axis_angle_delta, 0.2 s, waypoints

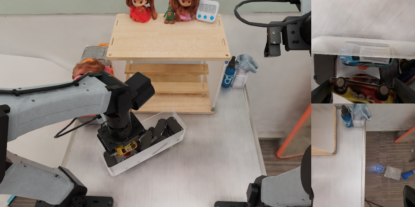R 271 -271 319, 47 0 -88, 1 -100 1, 98. L 167 114 67, 7 3 -100, 61 -79 2, 65. Camera -158 1 661, 62 4 -78, 4 -100 -2

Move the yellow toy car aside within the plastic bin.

right position: 0.0 0.0 0.0; rotation: -0.04 -0.90 0.44 0.1
left position: 0.8 -0.9 4.8; rotation: -0.64 -0.76 0.04 2.5; gripper: 6.2
